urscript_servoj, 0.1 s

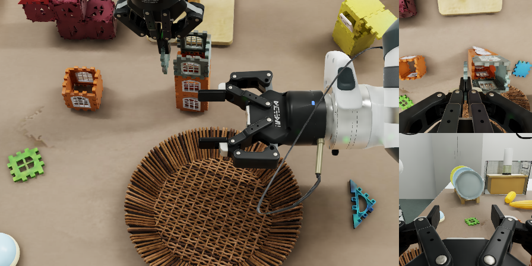R joints 3 6 14 -139 103 100 -147, 413 16 187, -5 100 0, 100 5 0, 72. L joints -11 17 -22 -98 4 114 -27, 564 78 155, 0 -4 -100, -8 -100 4, 6. Camera -7 2 867, 50 2 -86, 4 -100 0
servoj([0.0575, 0.1009, 0.2476, -2.4327, 1.7925, 1.7506, -2.5652]) # right
rq_move(46) # right
servoj([-0.1920, 0.2969, -0.3839, -1.7055, 0.0766, 1.9921, -0.4770]) # left
rq_move(238) # left

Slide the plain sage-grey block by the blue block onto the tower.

rq_move(44) # right
servoj([-0.2054, 0.3343, -0.3800, -1.6665, 0.0971, 1.9805, -0.5039]) # left
rq_move(255) # left
